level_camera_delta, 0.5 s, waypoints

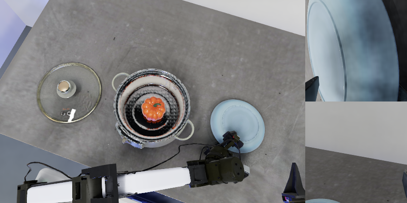R 393 560 4, -7 0 100, 100 2 7, 87. L 259 751 95, 55 57 61, -39 82 -42, 63. Camera 793, 1 96 29, 100 -1 0

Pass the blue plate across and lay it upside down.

R500500500500500500501 L471509471498500503501
